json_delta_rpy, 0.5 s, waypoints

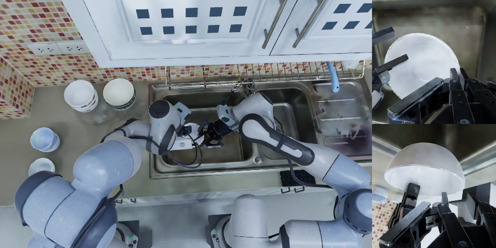R 375 -129 136, -27 74 -62, -84 -49 -22, 32. L 419 -50 121, 5 -18 -98, 2 98 -18, 7. Camera 58 -53 1210, 35 -2 -93, -6 -100 0

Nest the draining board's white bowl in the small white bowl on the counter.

{"right": {"position": {"x": 4.7, "y": -21.1, "z": 36.1}, "rotation": {"roll": 0.1, "pitch": 0.4, "yaw": -0.8}}, "left": {"position": {"x": -1.6, "y": -0.8, "z": -8.7}, "rotation": {"roll": -0.4, "pitch": -0.2, "yaw": 0.0}, "grip": 0.00}}
